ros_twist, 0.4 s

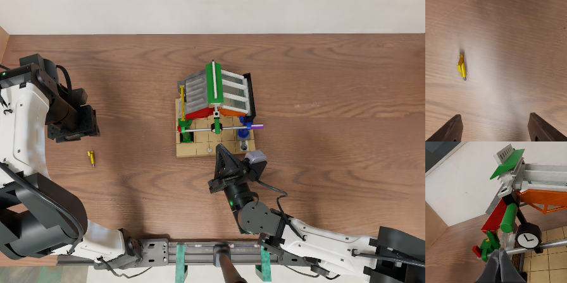R 243 11 207, 93 36 0, 31 -80 -52, 0. L 303 362 152, 0 -2 -100, 23 -97 2, 50. Camera 62 32 784, 33 -1 -94, 0 -100 0

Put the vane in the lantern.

right_twist: {linear: {x: 0.000, y: 0.000, z: 0.000}, angular: {x: 0.00, y: 0.00, z: 0.00}}
right_gripper: {position: 0.000}
left_twist: {linear: {x: -0.017, y: 0.055, z: -0.094}, angular: {x: -0.04, y: 0.17, z: 0.03}}
left_gripper: {position: 0.050}
